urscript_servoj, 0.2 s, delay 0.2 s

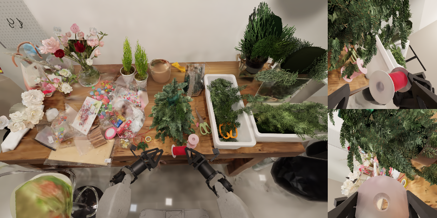R joints 26 -8 11 95 -58 -11 26, 414 -56 185, 81 58 -8, 19 -40 -90, 59. L joints -21 8 -3 -87 45 20 50, 413 92 181, 63 -77 2, -42 -32 85, 77. Torso joints -151. Base. Head 0 57. Camera 159 58 949, 54 1 -84, 0 -100 -1
servoj([0.4510, -0.1412, 0.1989, 1.6538, -1.0178, -0.1877, 0.4577]) # right
rq_move(87) # right
servoj([-0.3680, 0.1468, -0.0584, -1.5183, 0.7886, 0.3524, 0.8780]) # left
rq_move(36) # left
set_torso([-0.151])
set_base([0.000, 0.000, 0.0000])
set_head([0.0001, 1.0029])

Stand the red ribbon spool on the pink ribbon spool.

servoj([0.4350, -0.1545, 0.2273, 1.7760, -0.7855, -0.2222, 0.0695]) # right
rq_move(203) # right
servoj([-0.3270, 0.2024, -0.0677, -1.6024, 0.5970, 0.4181, 0.5829]) # left
rq_move(78) # left
set_base([0.000, 0.000, 0.0003])
